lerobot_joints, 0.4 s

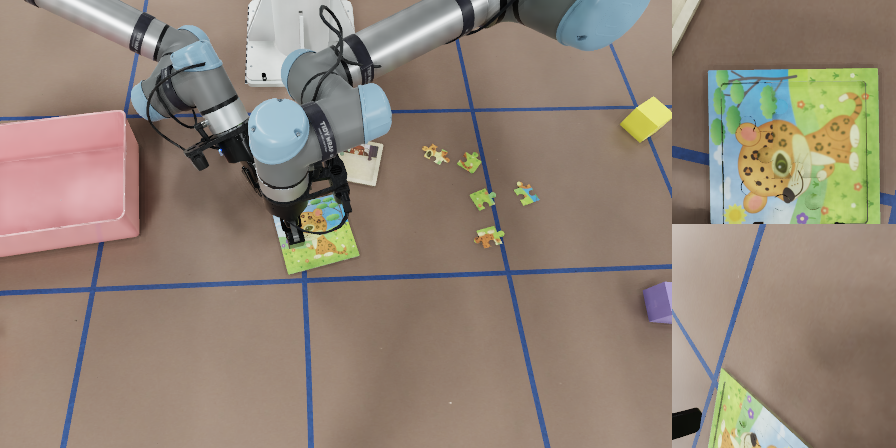R joints 16 -63 82 -34 68 133, 444 -69 18, 60 38 -71, -60 -37 -71, 0. L joints -32 -152 -61 -98 -111 -170, 509 -33 54, 0 0 -100, 98 22 0, 51. Camera 849 2 815, -41 6 -91, 6 100 4
{"right_j1.pos": 16.0, "right_j2.pos": -63.0, "right_j3.pos": 82.2, "right_j4.pos": -34.4, "right_j5.pos": 68.2, "right_j6.pos": 133.4, "right_grip.pos": 0, "left_j1.pos": -32.0, "left_j2.pos": -152.2, "left_j3.pos": -61.5, "left_j4.pos": -98.4, "left_j5.pos": -111.2, "left_j6.pos": -169.9, "left_grip.pos": 58}

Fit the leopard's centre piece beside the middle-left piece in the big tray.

{"right_j1.pos": 16.0, "right_j2.pos": -63.0, "right_j3.pos": 82.2, "right_j4.pos": -34.4, "right_j5.pos": 68.2, "right_j6.pos": 133.4, "right_grip.pos": 0, "left_j1.pos": -32.7, "left_j2.pos": -151.7, "left_j3.pos": -64.5, "left_j4.pos": -95.5, "left_j5.pos": -111.7, "left_j6.pos": -169.4, "left_grip.pos": 58}
